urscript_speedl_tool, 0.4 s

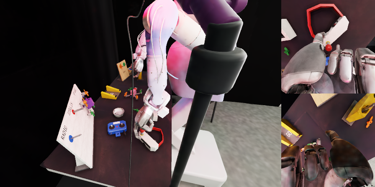R -62 476 1029, -54 79 30, 17 -24 95, 34, tips -53 -67 200, -49 -109 200, -28 -75 101, -8 -76 93, 11 -84 84. L 30 534 419, 26 93 -24, -76 5 -64, 61, tips -55 60 198, -54 133 197, -28 79 96, -7 80 91, 13 87 82. Camera 597, 0 55 83, 100 0 0

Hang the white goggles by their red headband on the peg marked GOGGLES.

speedl(in_tool([-0.005, -0.004, -0.001, 0.00, -0.01, 0.00]), a=5) # right
rq_move(157) # right
set_thumb([0.000, 0.000, 0.000]) # right
set_index([0.000, 0.000, 0.000]) # right
set_middle([0.000, 0.000, 0.000]) # right
set_ring([0.000, 0.000, 0.000]) # right
set_little([0.000, 0.000, 0.000]) # right
speedl(in_tool([0.011, 0.001, 0.010, -0.05, -0.01, -0.01]), a=5) # left
rq_move(90) # left
set_thumb([0.000, 0.000, 0.000]) # left
set_index([0.000, 0.000, 0.000]) # left
set_middle([0.000, 0.000, 0.000]) # left
set_ring([0.000, 0.000, 0.000]) # left
set_little([0.000, 0.000, 0.000]) # left
